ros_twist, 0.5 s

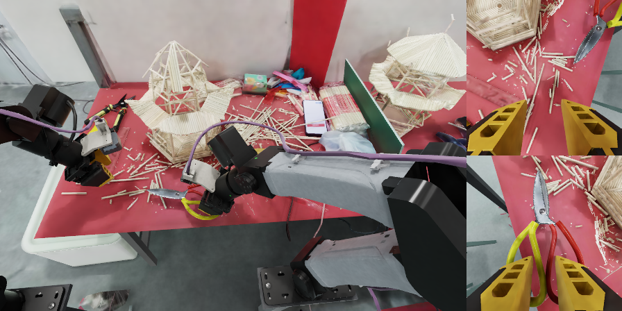R 196 -94 61, 18 53 -83, 94 -34 -1, 27. L 280 151 91, 14 -46 -88, -94 -35 3, 45. Camera -83 -118 589, 61 -8 -79, -9 -100 4

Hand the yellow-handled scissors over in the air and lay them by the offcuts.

right_twist: {linear: {x: 0.003, y: 0.006, z: 0.000}, angular: {x: 0.00, y: 0.01, z: 0.11}}
right_gripper: {position: 0.000}
left_twist: {linear: {x: -0.063, y: -0.081, z: 0.009}, angular: {x: -0.18, y: -0.03, z: -0.38}}
left_gripper: {position: 0.046}
